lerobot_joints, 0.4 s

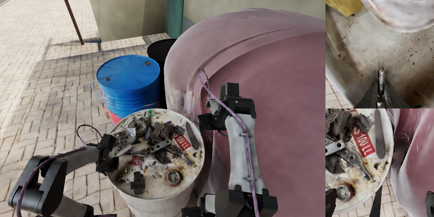R joints -13 74 89 -79 -7 -12, 272 -289 298, 44 3 -90, 2 -100 -2, 90. L joints -15 87 40 -35 -2 -14, 238 192 22, 12 0 -99, -2 -100 0, 7. Camera -128 -63 834, 70 -4 -72, -7 -100 -2
{"right_j1.pos": -12.6, "right_j2.pos": 74.4, "right_j3.pos": 89.4, "right_j4.pos": -79.4, "right_j5.pos": -7.0, "right_j6.pos": -11.7, "right_grip.pos": 100, "left_j1.pos": -15.1, "left_j2.pos": 87.3, "left_j3.pos": 39.5, "left_j4.pos": -35.3, "left_j5.pos": -1.8, "left_j6.pos": -14.1, "left_grip.pos": 8}

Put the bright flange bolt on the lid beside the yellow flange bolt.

{"right_j1.pos": -12.6, "right_j2.pos": 74.4, "right_j3.pos": 89.4, "right_j4.pos": -79.4, "right_j5.pos": -7.0, "right_j6.pos": -11.7, "right_grip.pos": 100, "left_j1.pos": -15.6, "left_j2.pos": 88.0, "left_j3.pos": 39.5, "left_j4.pos": -32.8, "left_j5.pos": -2.4, "left_j6.pos": -15.0, "left_grip.pos": 30}
